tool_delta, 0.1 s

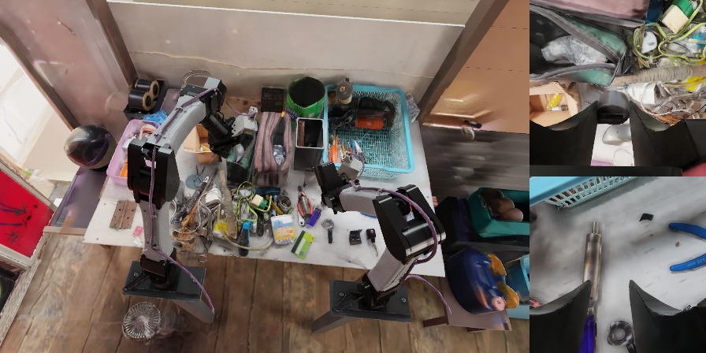R 269 953 492, 41 68 61, 85 -5 -52, 42. L -111 828 580, 44 90 -1, 8 -5 -100, 33. Camera 1031, 1 86 50, 100 -2 0

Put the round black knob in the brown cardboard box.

R517491497497508508501 L456444474504505501467
